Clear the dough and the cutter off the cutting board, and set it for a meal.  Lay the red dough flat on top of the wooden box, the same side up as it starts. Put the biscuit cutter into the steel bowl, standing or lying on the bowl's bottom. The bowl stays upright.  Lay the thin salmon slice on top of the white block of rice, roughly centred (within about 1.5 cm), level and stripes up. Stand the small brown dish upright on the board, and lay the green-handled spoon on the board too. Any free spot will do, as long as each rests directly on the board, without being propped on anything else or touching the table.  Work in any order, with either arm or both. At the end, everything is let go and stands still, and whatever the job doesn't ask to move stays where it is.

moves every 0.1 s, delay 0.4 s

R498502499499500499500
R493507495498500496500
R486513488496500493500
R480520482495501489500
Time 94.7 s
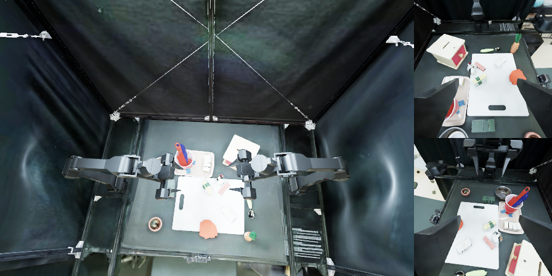C566 R516726305421561497495499600086 L468740307576564494493498400087

R476528476494501486500
R474535471493502483500
R473542467493503481500
R474548463494504480500
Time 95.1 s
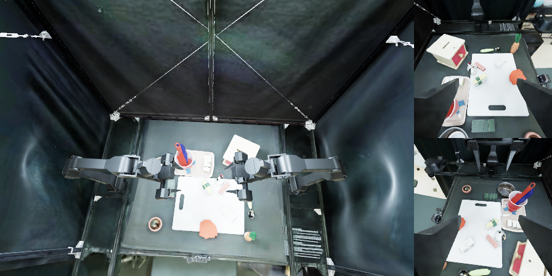C566 R512730302426567495496503600086 L468740307576564494493498400087

R478555459495504478500
R483559457497505478500
R488562458499506478500
R494562460501506479500
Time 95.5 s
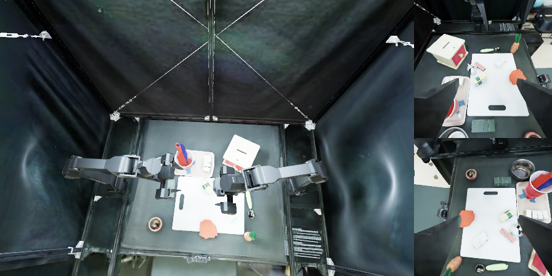C566 R502746290444582491501512599086 L468740307576564494493498400087

R500560463502506481500
R504556467503506483500
R506550472503505485500
R507542478503504488500
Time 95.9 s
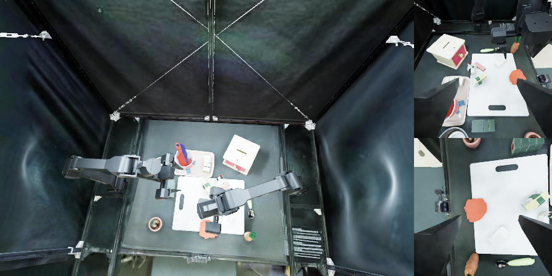C566 R497771273471595491513513598086 L468740307576564494493498400087

R507531484503503492500
R504518491502502496500
R501507497
hold
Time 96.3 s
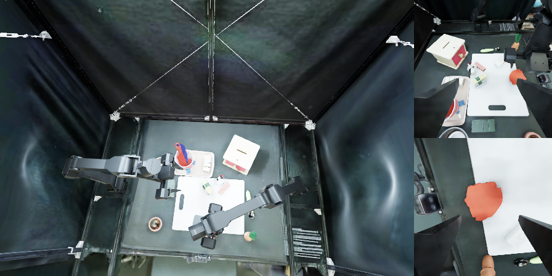C566 R499793261493600498522504597086 L468740307576564494493498400087

hold
hold
hold
L503501501499499501500
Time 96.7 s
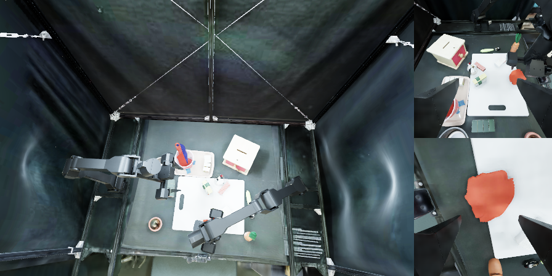C566 R501800257499600500525500597086 L468740307576564494493498400087

L510504502498496502500
L520508505496492504500
L529512508494488505500
L538518510492485507500
L543524511491483508500
L546531513491481507500
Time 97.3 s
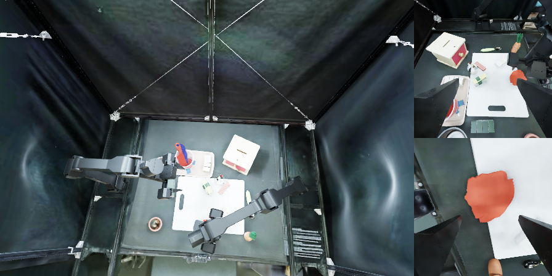C566 R501800258499600500525500597086 L470742307575566495497497400087

L546537514491479507500
L546542515492478507500
L543544516493479506500
L537545515494480506500
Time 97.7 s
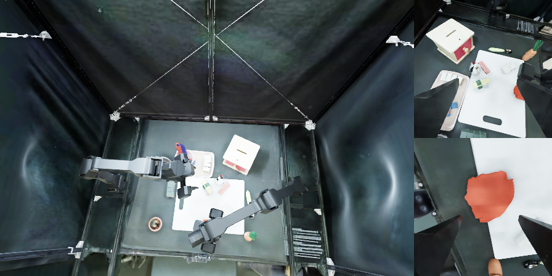C566 R501800258499600500525501597086 L485750311568573504519487403087

L531543513495482505500
L525537511496485503500
L517530508497489502500
L510518505498493501500
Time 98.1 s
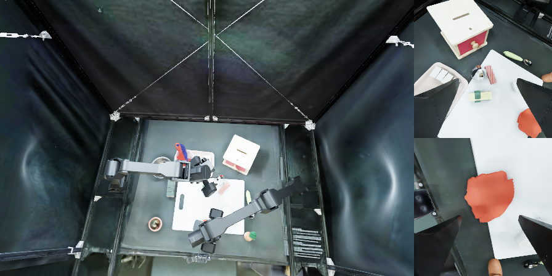C566 R501800258499600500525501597086 L503768317558580516548482414087

L504507502
hold
hold
hold
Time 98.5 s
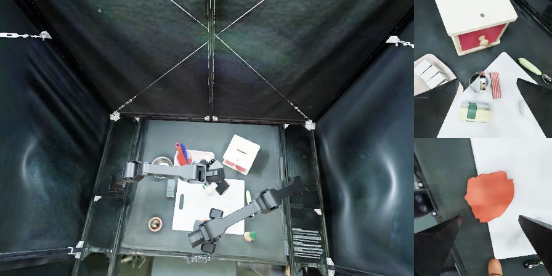C566 R501800258499600500525501597086 L511782321550584522565481426087

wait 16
R501505501 L501505501500500500495
R501511500 L501510502500500500495
R502514501 L501514501500500500490
R501514501 L501515500500500500490
R500514500 L501515500500500500495
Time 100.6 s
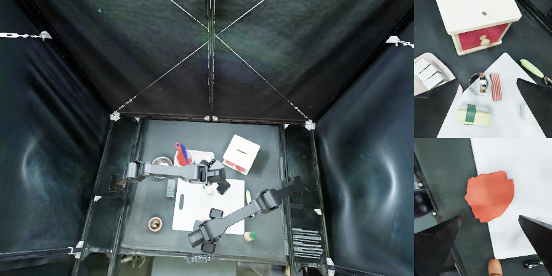C566 R501800258499600500525501597086 L512784321550584523566481427086

R500514500 L500515500500500501490
R500512500 L500513500500500501490
R500511500 L500512500500500501490
R500507500 L500509500500500500492
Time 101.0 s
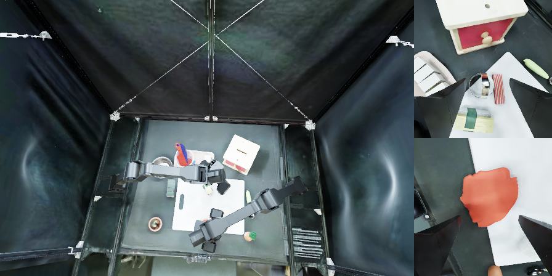C566 R501805258499600500525501597086 L512788322550583523566480428068

R500505500 L499507500500500500490
R500503500500500499495 L500504500500500500490
R500501500500500499495 L500501500500500500490
R500500500500500500490 L500500500500500501490
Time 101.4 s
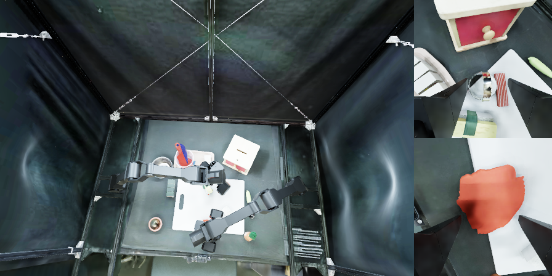C566 R501809258499600500525501597086 L512792322550584523566481428049

R500500500500500500490 L499501500500500501490
R500500501500500500490 L500501500500500500490
R500500500500500500490 L499502500500500500491
R500500500500500500495 L500501500500500500491
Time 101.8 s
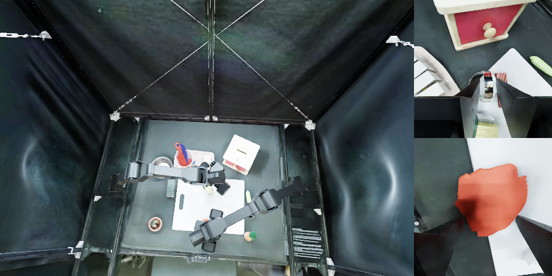C566 R501810258499600500525500597078 L512794322550583523566480428030

R500500500500500500490 L500500500500500500495
R500500500500500500495 L500499500500500500495
R500500500500500500495 L500500500500500500495
R500500500500500500495 L500500499500501500495
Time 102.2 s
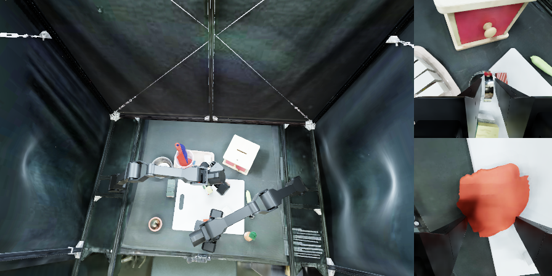C566 R501810258499600500525501597066 L512794322550584523566481428014

R500500500500500500505 L500500500500500500495
L500500500500500500495
L500500500500500500495
R500497500 L500494500500500500505
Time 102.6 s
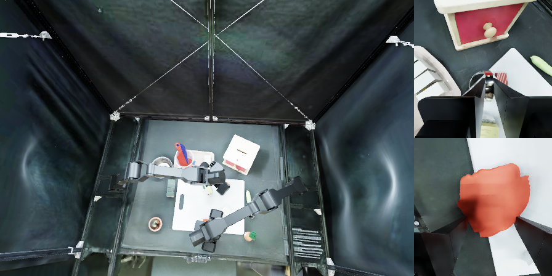C566 R501810258499600500525501597065 L512794322550584523566481428009

R500494500 L499489500
R500492500 L500486500
R500491500 L499486500
R500492500 L500486500
R499492500 L500486499
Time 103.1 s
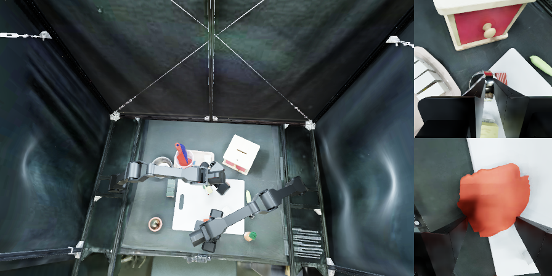C566 R501810258500600500525500597065 L512793322550584523566481427009

R500492500 L499487499
R500492500 L499486500
R500492500 L499485500
R499492500 L500485500
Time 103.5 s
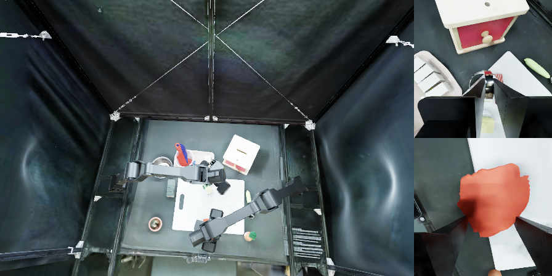C566 R501807258500600500525500597065 L512787322550584523566481427009

R499495500 L500491500
R500498499 L500497500
hold
hold
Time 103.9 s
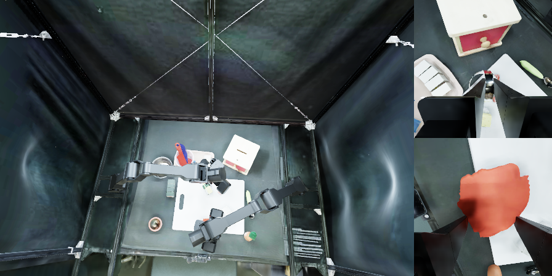C566 R501804258500600500525500597065 L512782322550584523566481427009

hold
L497498502
L488491506500499500500
L476483510500497500500
L463475515500494500500
L451471517500493501500
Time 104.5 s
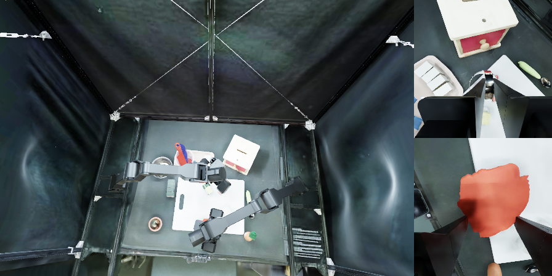C566 R501803258499600500525500597065 L512780322550584523566481427009

L441472519500492501500
L432473519500492500500
L427478518500491500500
L424484516500491500500
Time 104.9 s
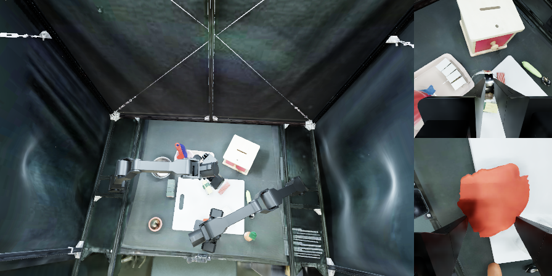C566 R501803258499600500525500597065 L501773327548584525570481431009

L424491513500491501500
L427498510500491501500
L433503507500491500500
L441507504500493500500
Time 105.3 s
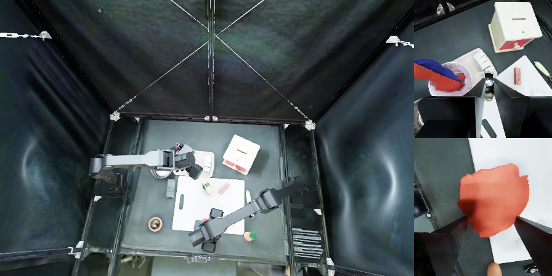C566 R501803258499600500525500597065 L474761334545584531577481440009

L452508502500494500500
L465508502500495501500
L480506501
L492502500
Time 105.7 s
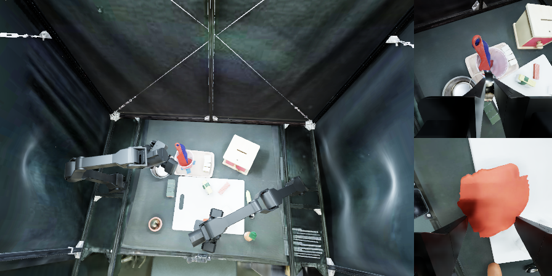C566 R501803258499600500525500597065 L446760338541584536584481449009

hold
hold
hold
hold
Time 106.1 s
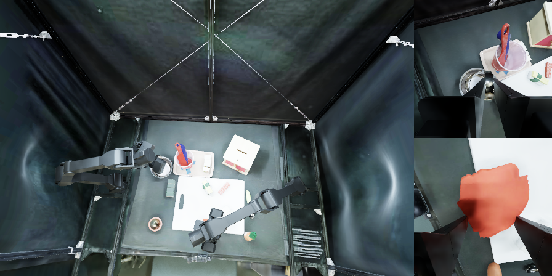C566 R501803258500600500525500597065 L434762339538584539587482454009

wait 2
R499498506500501500500
R497492523500505500500
R495484547500510500500
R496478570500514500500
R503473586500518499500
R513470596501521499500
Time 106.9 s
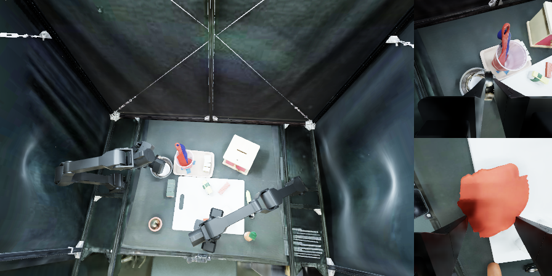C566 R501802260499600500526501597065 L434762338538584539587482454009

R525470600500523500500
R538472599500524500500
R549475592500525500500
R556478580500524499500
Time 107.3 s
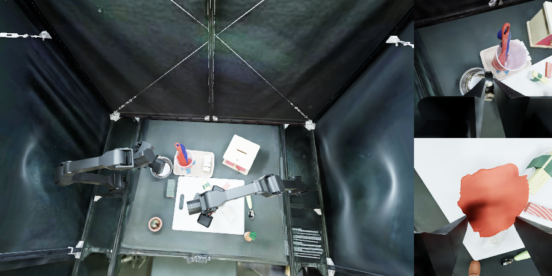C566 R500792288499600500546501589065 L434762338538584539587482454009

R559482566500522499500
R557486552500519500500
R551490537500516500500
R540494524500513500500
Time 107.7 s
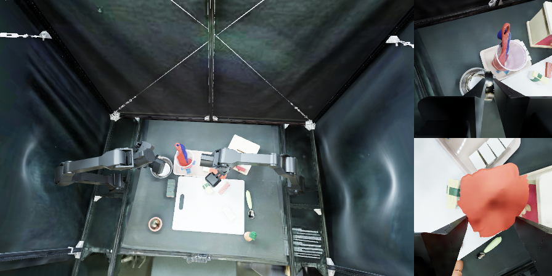C566 R516781327499600500573501568064 L434762338538584539587482454009

R524497513500508500500
R509499505
hold
hold
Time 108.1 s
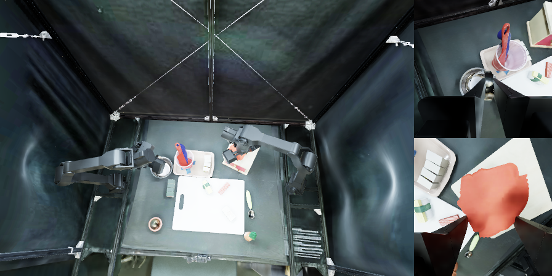C566 R537775347499600500588501548064 L434762338538584539587482454009

hold
hold
R500502500 L500506500
R500504500 L500511500
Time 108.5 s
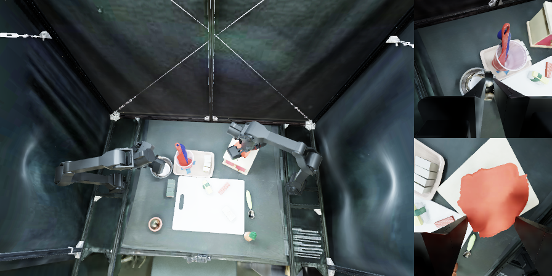C566 R541774349499600500590501543064 L434762338538584539587482454009

R500505500 L500514500
R500505500 L500513501
R500505499 L500513500
R500505499 L501513500
R501504500 L501514500
R500505500 L500514500
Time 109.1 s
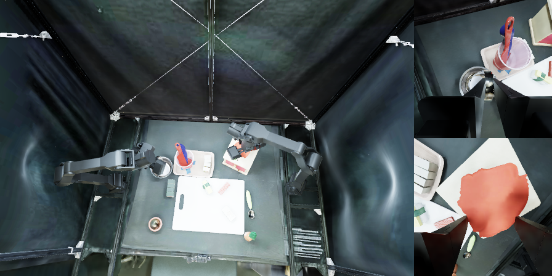C566 R541775349499600500590501543064 L434766338538584539587482454009

R500505500 L500514500
R500505500 L500514500
R500505499 L501513500
R501505499 L501513500
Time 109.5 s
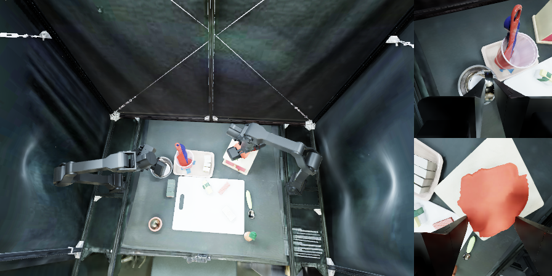C566 R541777349499600500590500544064 L434772338538584539587482454009

R500504500 L500513500
R500505500 L500514500
R500505500 L501514500
R501505499 L501513500
